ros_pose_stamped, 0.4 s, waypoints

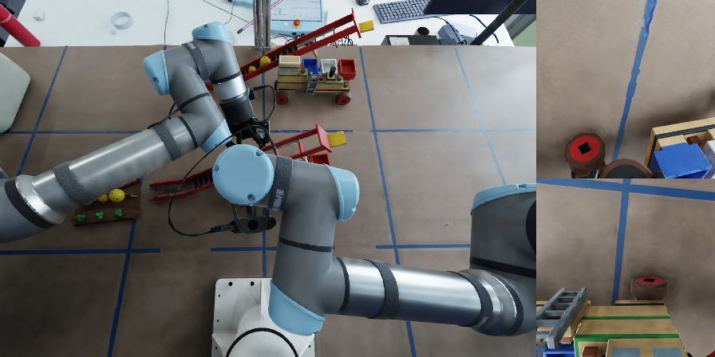R 359 29 141, 26 3 -97, -10 99 0, 64. L 454 22 105, -59 -27 -76, 10 -96 26, 52. Camera 184 -5 699, 32 -2 -95, -3 -100 1
right_pose: {position: {x: 0.3585, y: 0.0292, z: 0.1412}, orientation: {x: -0.051, y: 0.990, z: 0.007, w: 0.131}}
right_gripper: {position: 0.0641}
left_pose: {position: {x: 0.4542, y: 0.0216, z: 0.1048}, orientation: {x: 0.939, y: 0.005, z: -0.314, w: 0.140}}
left_gripper: {position: 0.0515}

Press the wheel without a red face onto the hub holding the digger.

right_pose: {position: {x: 0.3585, y: 0.0292, z: 0.1413}, orientation: {x: -0.052, y: 0.990, z: 0.006, w: 0.130}}
right_gripper: {position: 0.0233}
left_pose: {position: {x: 0.4509, y: 0.0217, z: 0.1046}, orientation: {x: 0.939, y: 0.005, z: -0.314, w: 0.139}}
left_gripper: {position: 0.0110}
